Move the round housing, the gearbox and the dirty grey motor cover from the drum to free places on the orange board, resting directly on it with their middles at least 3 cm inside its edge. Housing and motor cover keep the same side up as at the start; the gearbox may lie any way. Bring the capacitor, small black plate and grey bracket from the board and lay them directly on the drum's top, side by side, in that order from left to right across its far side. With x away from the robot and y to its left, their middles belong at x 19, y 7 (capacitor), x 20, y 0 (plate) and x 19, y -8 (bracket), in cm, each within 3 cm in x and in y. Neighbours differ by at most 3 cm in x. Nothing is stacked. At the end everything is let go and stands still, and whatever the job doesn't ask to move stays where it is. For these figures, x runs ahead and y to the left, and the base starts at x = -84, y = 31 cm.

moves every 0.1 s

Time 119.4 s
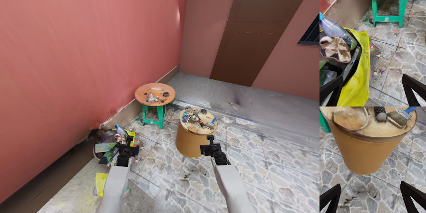C539 R589688362512562577599484498089e577654212 L443688362494562578599514496089e448654211 E500540

R500493500e500493500 L500493500e500493500 B500500502
R496486500e498486500 L501488500e501486500
R495479500e498480500 L501481500e501480500
R497476500e499478500 L501478500e501478500
R497476501e499477500 L501478500e501478500
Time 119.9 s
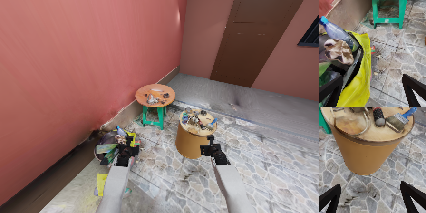C540 R590693361512562577599484498089e577659212 L443693362494562578599514496090e448659210 E500540

R496476501e498477501 L501479500e501477500
R496476501e498477500 L501478500e501477500
R497476500e499477500 L501477500e501477500
R497476500e499478500 L501478500e501478500
R497476500e499478500 L501478500e501478500
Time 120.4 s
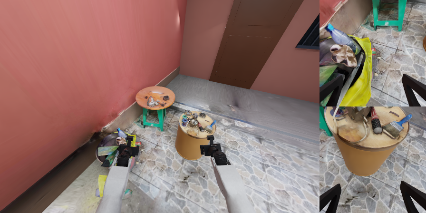C540 R594688361511562577599484499089e582655211 L447688360493562578599514497090e454655209 E500540

R497476500e499477500 L501478500e501477500
R497476501e499477500 L501478500e501477500
R496476501e498477500 L501477500e501477500
R496476501e498477500 L501477500e500477500
R496476500e499477500 L501478500e500477500
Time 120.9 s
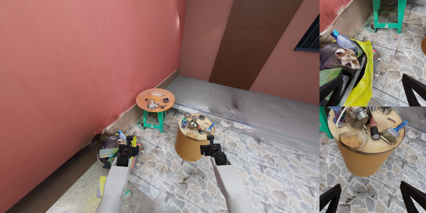C540 R590690363511562577599484498089e578657213 L444690363494562578599514496090e449656212 E500540

R497476500e499477500 L500478500e500477500
R497476500e499478500 L501478500e501478500
R496476500e498478500 L501477500e501478500
R496476500e498478500 L501477500e500477500
R497476501e499477500 L500478500e500477500
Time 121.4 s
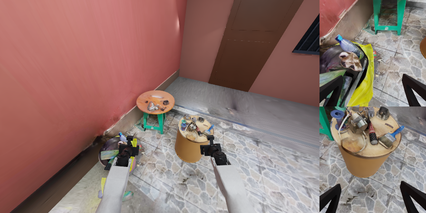C539 R595690358512562577599484498089e582657208 L449690359494562578599514496090e454656208 E500540

R497476501e499477500 L500478500e500477500
R497476501e499477500 L501477500e501477500
R497476500e499477500 L501477500e500477500
R497476500e499477500 L500478500e500477500
R496481500e498482500 L501483500e500482500
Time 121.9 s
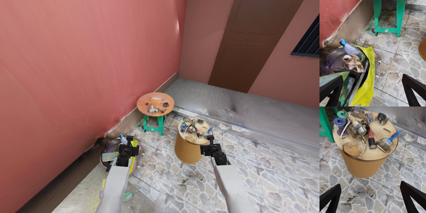C539 R593689360512562577599484498089e580657210 L446690360494562578599514496090e451656209 E500540

R496488500e498489500 L501489500e501489500
R497494500e498495500 L501495500e501495500
R497496501e499496500 Le501496500
R497497501e499496500 Le500496500
R497497500e499497500 Le500496500
R497497500
R496497500
R496497500
R497497500
R498497501
R499497501
R499498500
hold
R499498500
R499498500
R499498500
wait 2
R500498500
hold
R500498500
B505501497
B510503493
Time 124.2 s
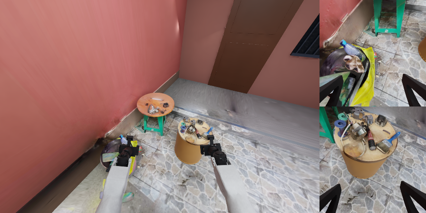C540 R589691363512562578599484498089e576658213 L443691363494562578599514496090e447658212 E500540

B514504490
B518505489
R501498500 B519506489
B520506489
B520506489
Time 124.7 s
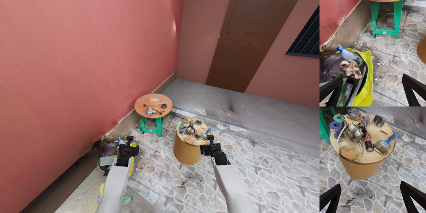C539 R588686361512562577599484497089e575653211 L442686363495562578599514495090e446653212 E500540

B520506488
B520507488
B520507488
B520507488
B520507488
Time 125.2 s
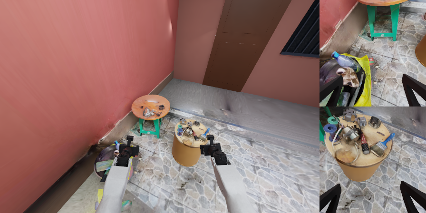C540 R586694361512562577599484498089e573661211 L440695361494562578599514496090e444661210 E500540

B520506489
B520506489
B519506489
B519507488
B519507488
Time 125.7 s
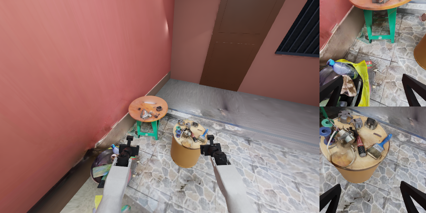C540 R592691358511562578599484498089e580659208 L446692358494562578599514496090e452658206 E500540

B520507488
B520507489
B520507489
B520507489
B519507489
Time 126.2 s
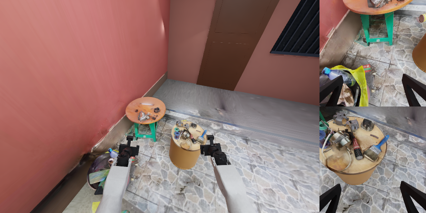C539 R593686362512562577599484498089e580654212 L447687363495562578599514496090e451653211 E500540

B519506488
B519506488
B520506488
B520507489
B520507489
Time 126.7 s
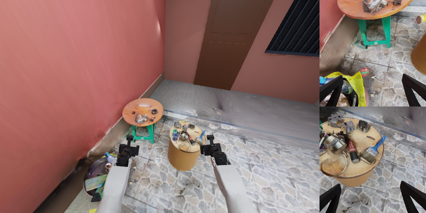C540 R592687362511562578599484499089e581655212 L446688362494562578599514497090e452655210 E500540

B520507488
B520507488
B519507488
B519507489
B519507489
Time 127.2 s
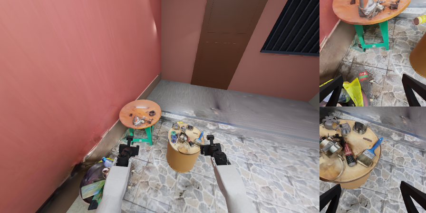C540 R588687360512562577599484498089e575655210 L442688361495562578599514496090e447655209 E500540

B519507489
B520507488
B520507488
B520507488
B520507488
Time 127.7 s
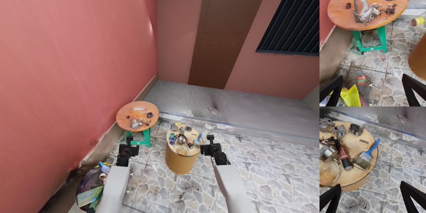C539 R590688364512562577599484497089e577655214 L444689365495562578599514495090e448655214 E500540

B519506489
B519506489
B519507489
B519507489
B519507488
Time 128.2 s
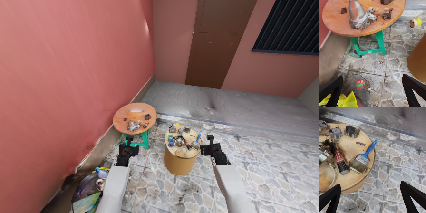C540 R589685363511562578599484499089e577653213 L443686362494562578599514496090e448652211 E500540

B520507488
B520507488
B520507488
B519507489
B519507489
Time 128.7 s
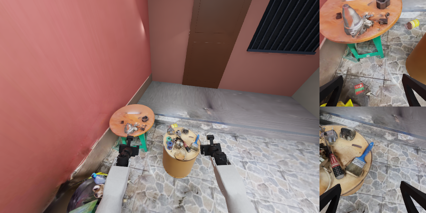C540 R590689360512562578599484498089e577656211 L444690361494562578599514496090e448656210 E500540

B519507489
B519507488
B519507488
B519507488
B519507489
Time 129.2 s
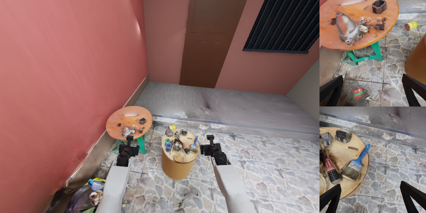C539 R592688361511562578599484498089e580655211 L446689361494562578599514496090e451655209 E500540

B519507489
B520507489
B520506488
B520506488
B520506488
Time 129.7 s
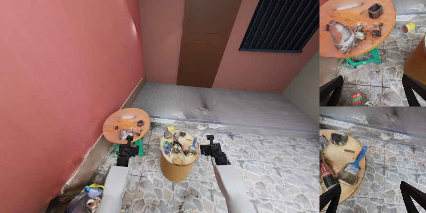C540 R591688359512562577599484497089e577656210 L445689361495562578599514495090e448655209 E500540

B520506488
B519505489
B519505489
B520505489
B520505488
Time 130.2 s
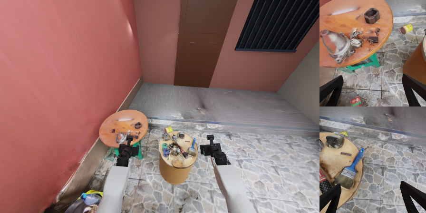C540 R591689359512562577599484498089e578657209 L445690360494562578599514496089e450656208 E500540

B520505488
B520504488
B520504489
B520504489
B520504489
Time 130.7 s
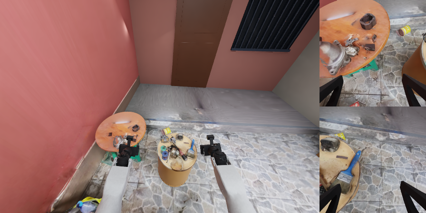C540 R591686360511562578599484499089e580653210 L446686360494562578599514496089e451653209 E500540

B520504488
B520504488
B521504488
B521505488
B521505489
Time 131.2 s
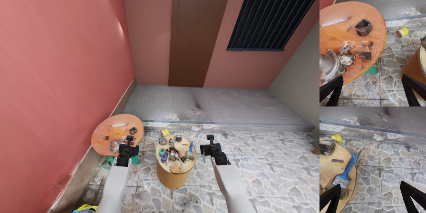C540 R590688360512562577599484498089e577656210 L445689361495562578599514496089e449656210 E500540

B520505489
B520504489
B520504488
B520504488
B520504488
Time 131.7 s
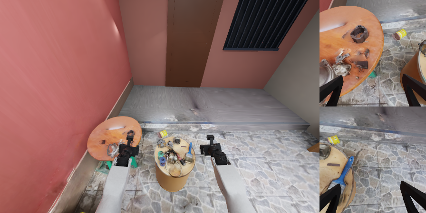C540 R590687361512562578599484498089e578655211 L444688361494562578599514496089e449654210 E500540

B520505488
B520505489
B520505489
B521505489
B521504489
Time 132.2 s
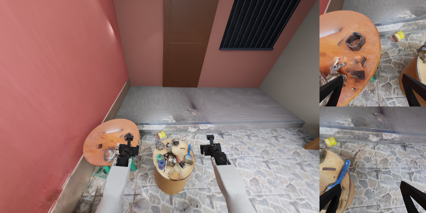C540 R594687359512562577599484498089e581655209 L448688360494562578599514496089e453655208 E500540

B521504488
B520504488
B520505488
B520505489
B520505489
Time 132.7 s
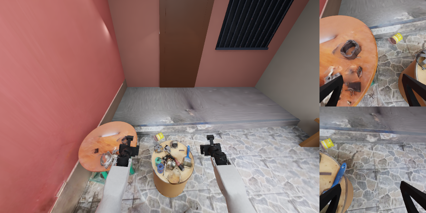C539 R590688361512562577599484498089e577656211 L444689362495562578599514495089e448655211 E500540

B520505489
B520504489
B520504488
B520504488
B521505488
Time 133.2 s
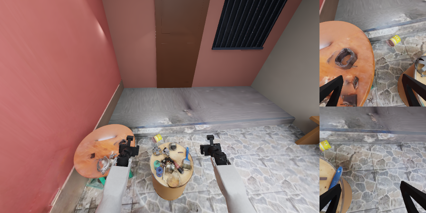C540 R592689359512562577599484498089e579657209 L446690360494562578599514496089e450656209 E500540

B521505489
B521505489
B520505489
B520505488
B520505488
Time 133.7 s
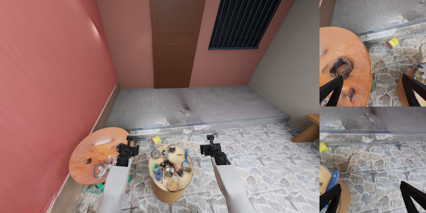C539 R595686364512562578599484498089e583654214 L449687365494562578599514496089e454653213 E500540

B520504488
B520504488
B520504489
B520505489
B521505489
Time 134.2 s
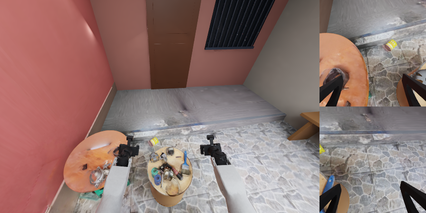C539 R591687362512562577599484497089e578655212 L446688363495562578599514495089e449654212 E500540

B521505489
B521505488
B520505488
B520505488
B520505489
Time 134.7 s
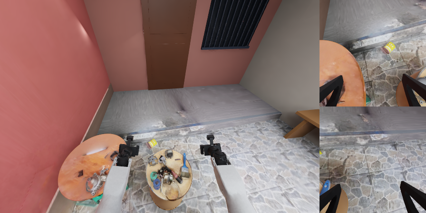C540 R590688360511562578599484498089e578655210 L444689360494562578599514496089e449655209 E500540

B520505489
B521505489
B521505488
B521505488
B520505488
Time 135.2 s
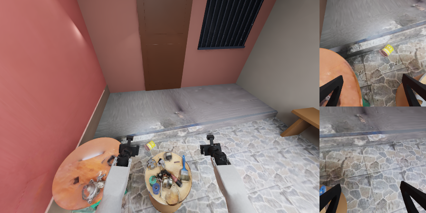C540 R592689359512562578599484498089e579657210 L446690360494562578599514496089e451656209 E500540

B520505488
B520505489
B520505489
B520505489
B520505488
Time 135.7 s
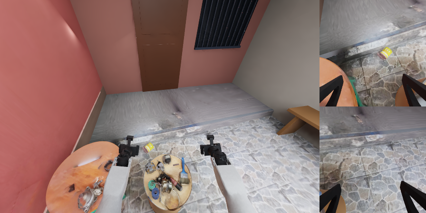C540 R591687360512562577599484498089e578655210 L445688361495562578599514495089e449655209 E500540

B520505488
B520505488
B521505489
B516503492
B511502496
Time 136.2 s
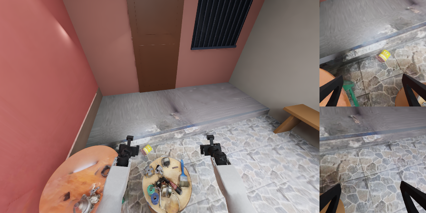C540 R593685360511562578599484498089e580652209 L447685360494562578599514496089e452652208 E500540

B506501498
hold
hold
hold
E589631
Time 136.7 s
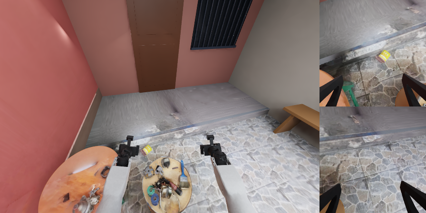C539 R592687362511562578599484498089e580655212 L446688362494562578599514496089e451655211 E502543

E589631
E553586
E510520
hold
hold
L502501497498502503500
